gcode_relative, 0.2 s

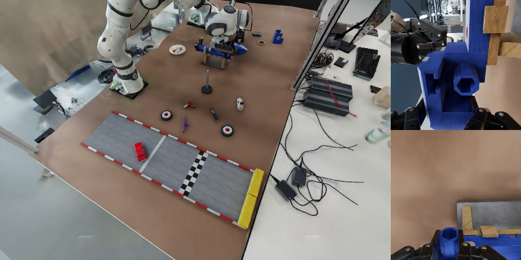R 487 -35 115, -2 27 -96, -100 -6 0, 29. L 523 70 132, 34 -94 0, 1 0 -100, 61. Camera 846 -1128 869, -28 48 -83, 87 49 -2

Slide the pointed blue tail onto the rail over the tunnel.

T1 G91 G1 X0.0 Y0.0 Z0.0 A0.0 B0.0 C0.0 S0.1
T2 G91 G1 X-0.2 Y-0.5 Z0.0 A0.0 B0.0 C0.0 S21.7
